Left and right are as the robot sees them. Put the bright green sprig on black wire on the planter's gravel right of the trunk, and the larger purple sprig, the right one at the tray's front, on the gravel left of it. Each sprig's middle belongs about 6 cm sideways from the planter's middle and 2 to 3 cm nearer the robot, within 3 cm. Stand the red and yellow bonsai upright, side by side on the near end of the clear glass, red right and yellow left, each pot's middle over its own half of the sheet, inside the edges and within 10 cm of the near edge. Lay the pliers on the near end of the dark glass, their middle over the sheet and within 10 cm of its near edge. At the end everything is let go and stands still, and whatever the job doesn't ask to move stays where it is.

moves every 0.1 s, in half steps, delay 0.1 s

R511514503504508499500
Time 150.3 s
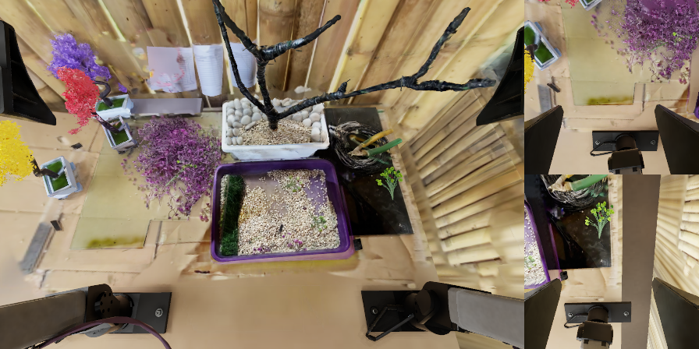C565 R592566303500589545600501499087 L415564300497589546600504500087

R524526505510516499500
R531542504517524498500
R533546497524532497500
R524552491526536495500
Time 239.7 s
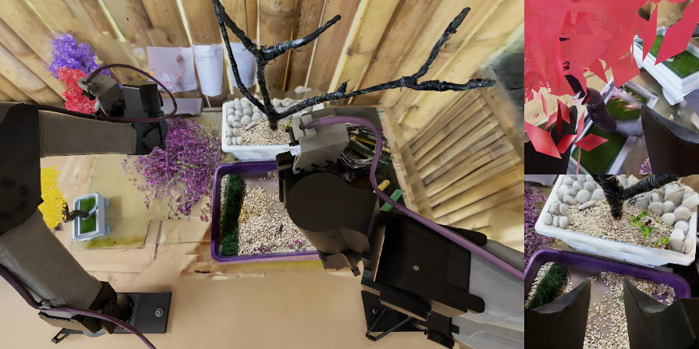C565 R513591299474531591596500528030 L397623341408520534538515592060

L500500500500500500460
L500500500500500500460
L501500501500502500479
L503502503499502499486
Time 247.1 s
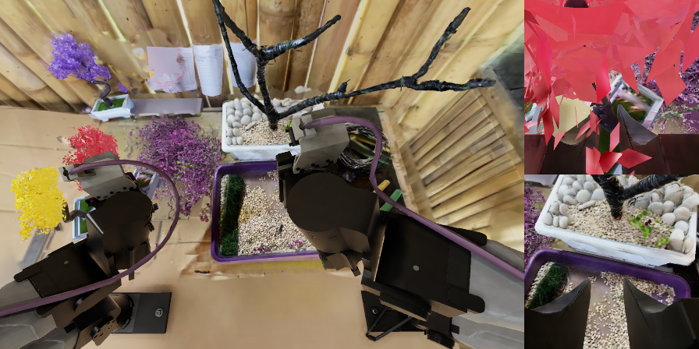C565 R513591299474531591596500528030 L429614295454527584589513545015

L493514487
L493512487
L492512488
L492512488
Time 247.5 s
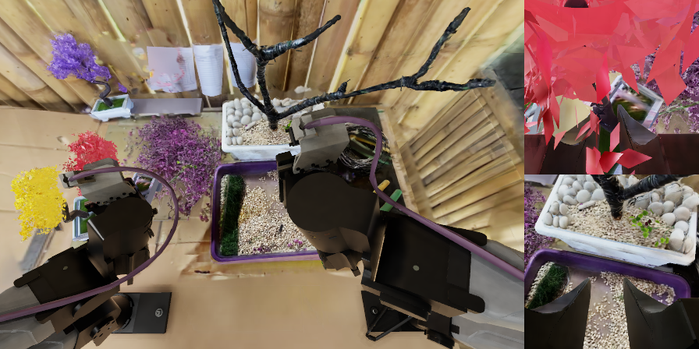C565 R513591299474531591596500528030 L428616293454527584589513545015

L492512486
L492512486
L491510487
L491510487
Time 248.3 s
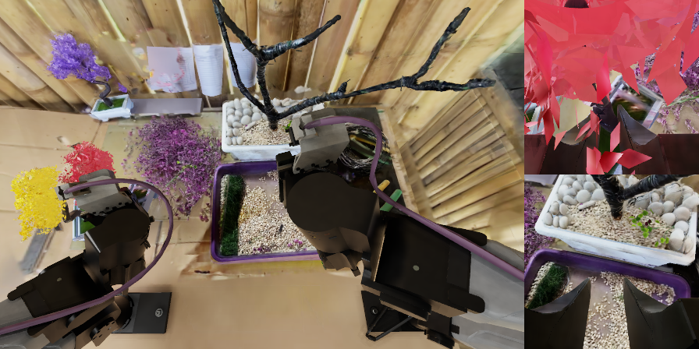C565 R513591299474531591596500528030 L426618290454527584589513544015

L492512488
L492514488
L492514488
L493516490
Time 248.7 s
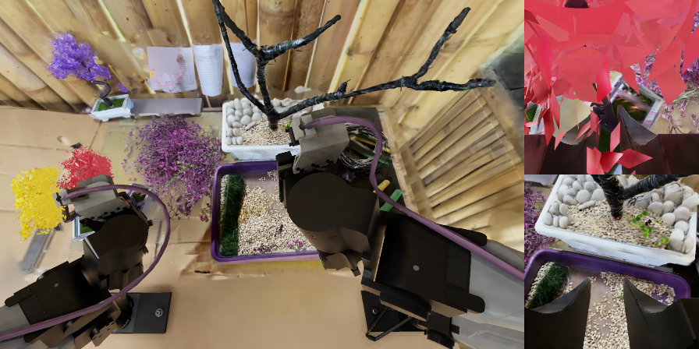C565 R513591299474531591596500528030 L425620288454527585589512544015

L495516491
L493518493
L495518494
L497518497
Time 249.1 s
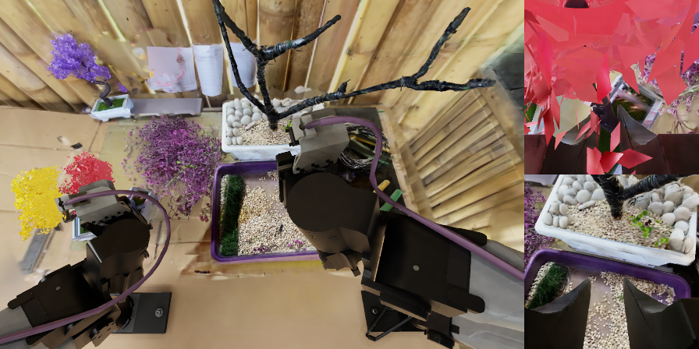C565 R513591299474531591596500528030 L424622287454527584589513544015

L499514499
L497518497
L497520497
L496522496494498503490
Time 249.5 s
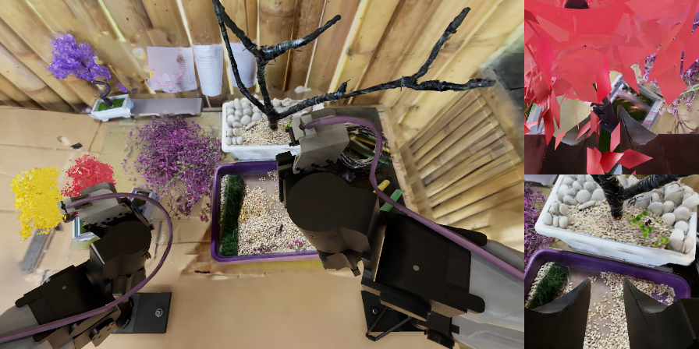C565 R513591299474531591596500528030 L425623287454526585589511545015

L495526494493500504490
L500500500500500500490
L500500500500500500490
hold
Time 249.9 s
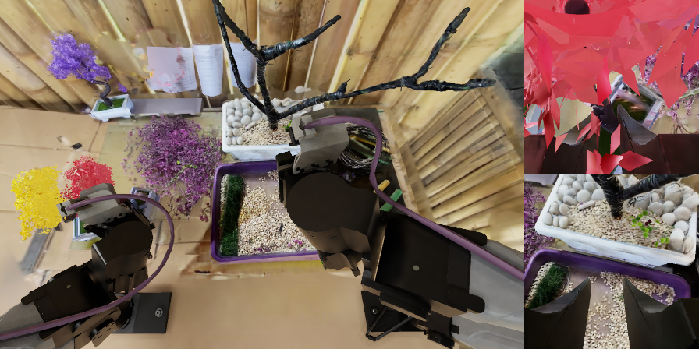C565 R513591299474531591596500528030 L424623287452525584588509547015

hold
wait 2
L496498498
L493494498499498501490
L490492498499496501490
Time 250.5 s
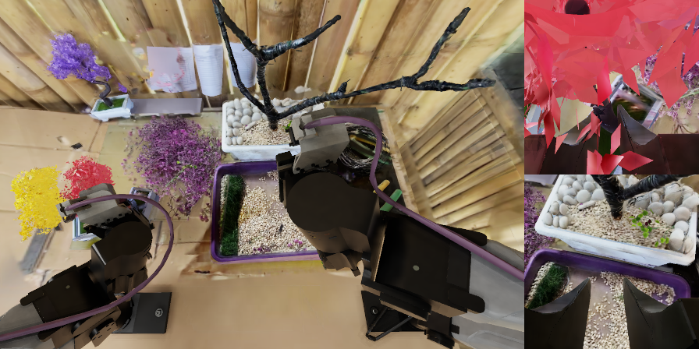C565 R513591299474531591596500528030 L424623287452525584588509547015

L487490498
L486492500
L489494502
L493502501
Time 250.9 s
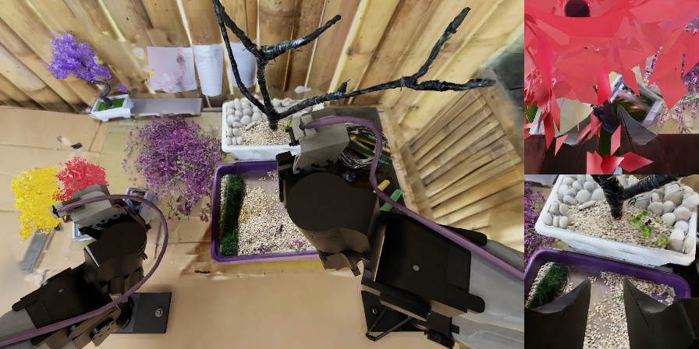C565 R513591299474531591596500528030 L422622287451524584587508549015

L494504500
L497504500
hold
L500504500
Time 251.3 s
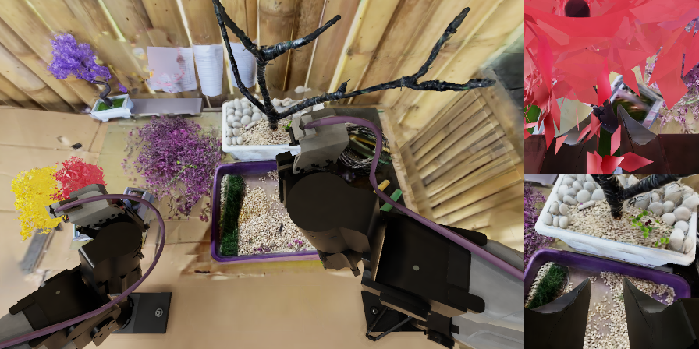C565 R513591299474531591596500528030 L422622287451524584587508549015

L499504501
L499504501
L499504499
L499504499
L499504499
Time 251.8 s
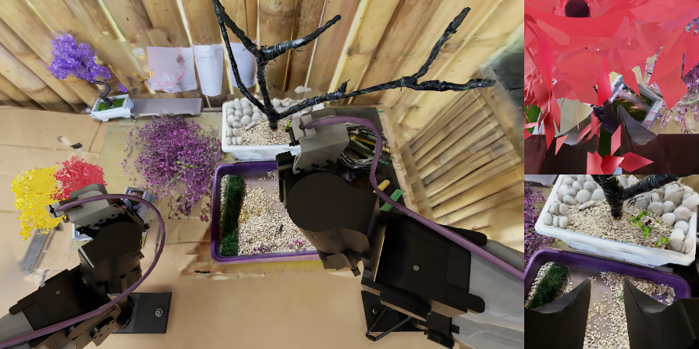C565 R513591299474531591596500528030 L422622287451524584587508549015

L497504500
L497504500
L499504499
L499504499
L500504500
L497504500
L497504500
L499504499
L499504499
L500504500
L497504500
L497504500
L499504499
L500504500
L500504500
L497504500
L497504500
L499508499
L499510499
L500510500
L499508501
L499506501
L500506500
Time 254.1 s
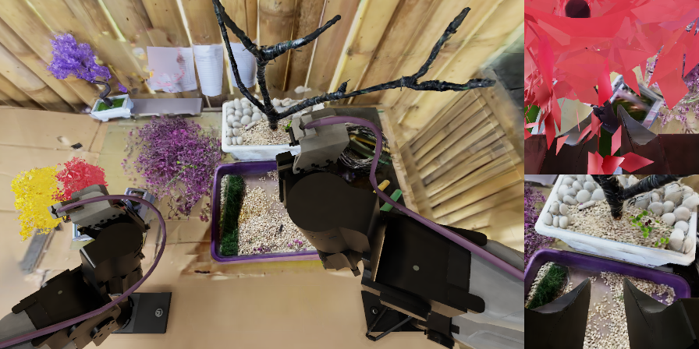C565 R513591299474531591596500528030 L422623287451524584587508549015

L500506500497500500536
L499504501497500500536
L497504500499500501527
L500504500
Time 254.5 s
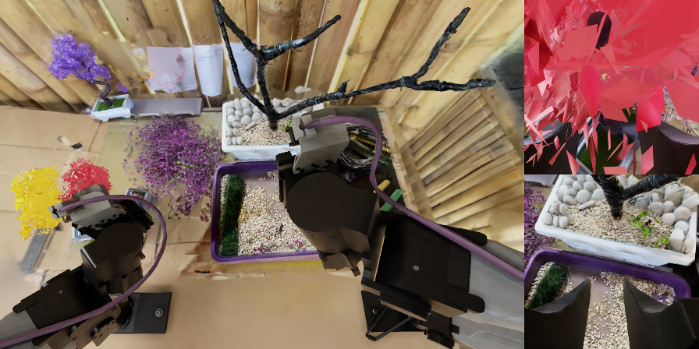C565 R513591299474531591596500528030 L422623287451524584587508549050

L499506499
L499508499
L499508499
L502500496496498501500
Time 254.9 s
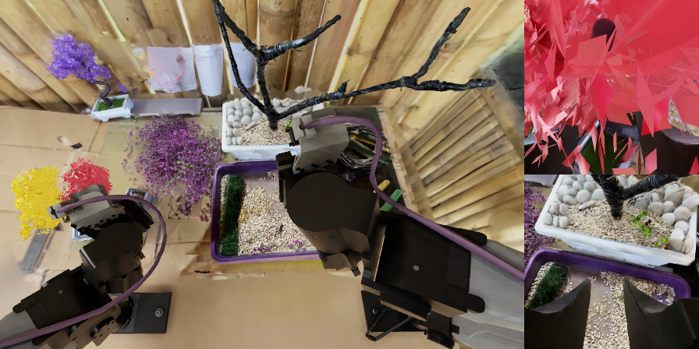C565 R513591299474531591596500528030 L422623287450523584587507549050

L506492492496496501500
L516478485497496497500
L525466482502494490500
L529466478506494478500
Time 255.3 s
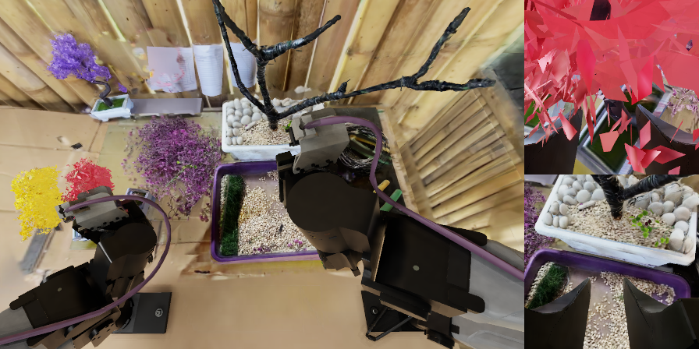C565 R513591299474531591596500528030 L421623283449527581586519548050

L533468477512494466500
L539472480517492460500
L543476484516492455500
L551476490510488452500
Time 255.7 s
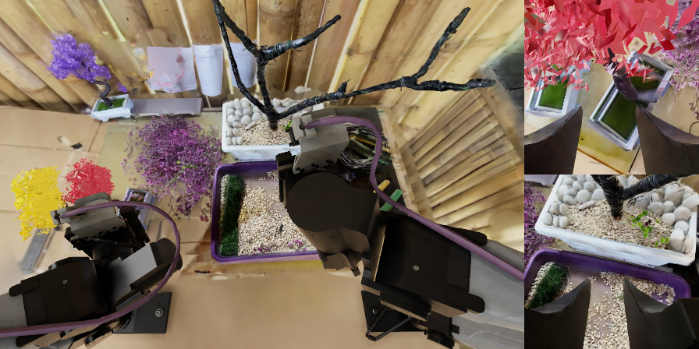C565 R513591299474531591596500528030 L424618276450531581586522545050

L556476489500488453500
L551482490493490460500
L541488489488490470500
L527494488487492480500
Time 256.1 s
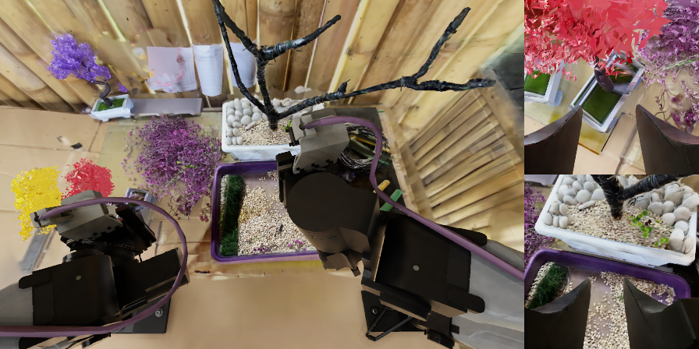C565 R513591299474531591596500528030 L432614276453539579587507548050

L523498489488496487500
L513502491490498493500
L507502493493498496500
L506500495494498497500
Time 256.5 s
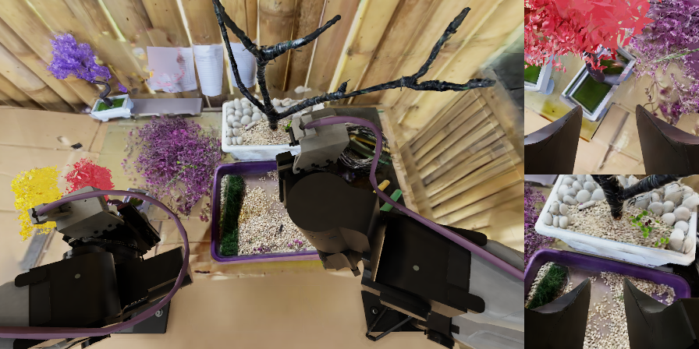C565 R513591299474531591596500528030 L434613275454543578587505549050

L504500496493498498500
L504498496493498498500
L504498496493498498500
L502500496
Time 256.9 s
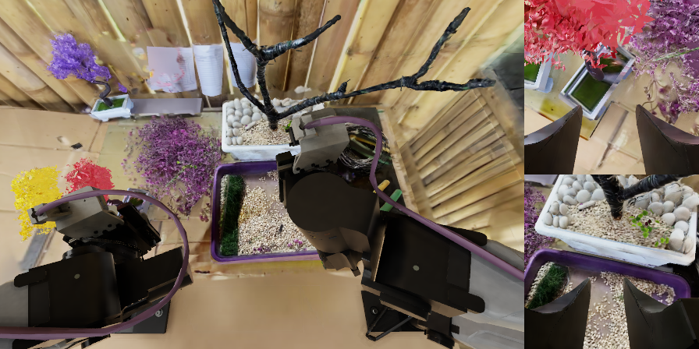C565 R513591299474531591596500528030 L434613275454544577587504549050

L502500496
L502500496
hold
hold
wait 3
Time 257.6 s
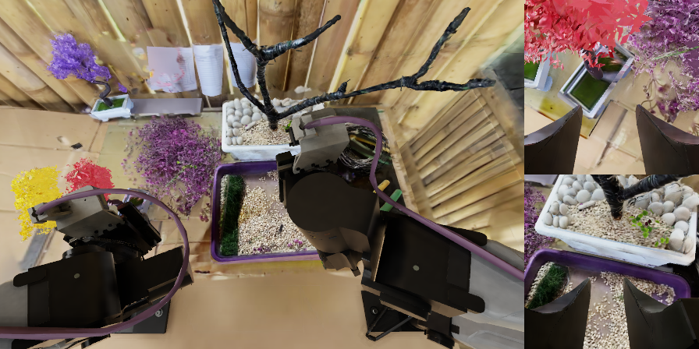C565 R513591299474531591596500528030 L435613275454545577587504549050

hold
hold
hold
hold
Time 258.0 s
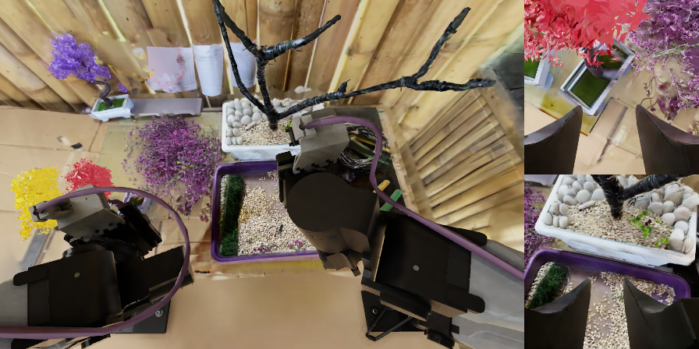C565 R513591299474531591596500528030 L435613274454547576587505550050

hold
hold
hold
hold
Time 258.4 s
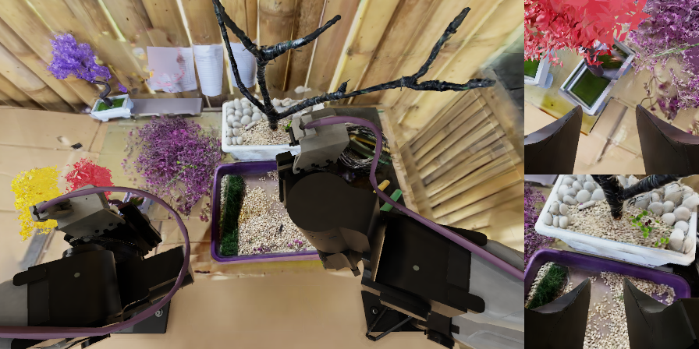C565 R513591299474531591596500528030 L435613274454547576587505550050

hold
hold
hold
hold
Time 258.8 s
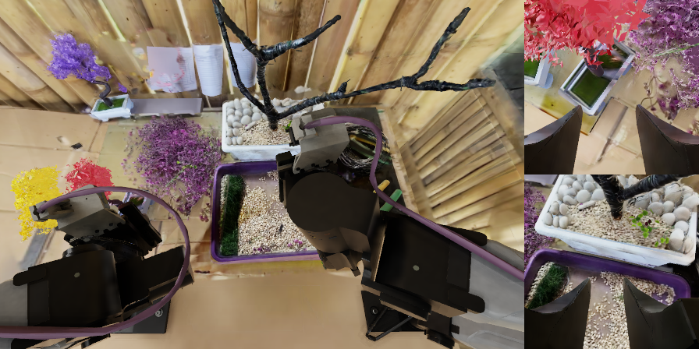C565 R513591299474531591596500528030 L435613274454547576587505550050

hold
hold
hold
hold
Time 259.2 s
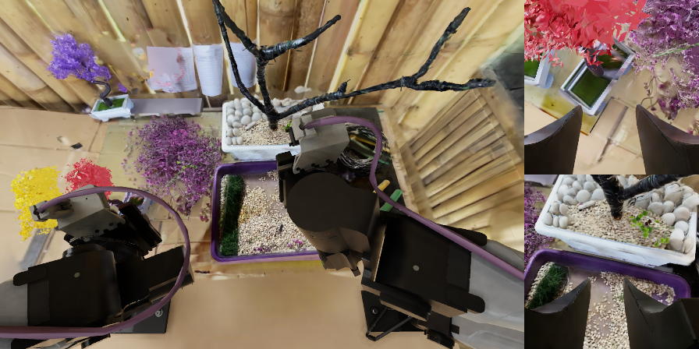C565 R513591299474531591596500528030 L435613274454547576587505549050

done
